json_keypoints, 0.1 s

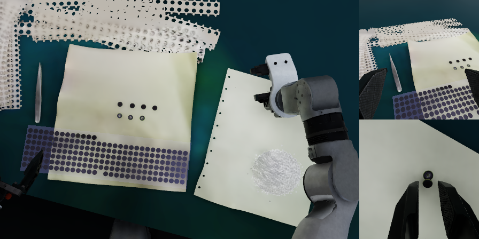R 334 -195 19, 17 5 -98, 16 -99 -3, 19. L 229 278 157, 87 -38 -31, -38 -92 6, 82. Camera 149 -1 864, 17 0 -98, 0 -100 0
{"right": {"points": [314.0, -201.1, 137.3, 331.1, -175.5, 19.7, 337.4, -213.9, 18.7]}, "left": {"points": [124.1, 323.0, 194.4, 209.2, 230.4, 160.1, 248.1, 324.7, 153.9]}}

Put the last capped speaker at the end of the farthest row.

{"right": {"points": [314.5, -200.8, 132.1, 330.9, -176.6, 14.2, 337.5, -214.4, 13.6]}, "left": {"points": [124.1, 323.0, 194.5, 209.2, 230.4, 160.2, 248.1, 324.7, 154.1]}}
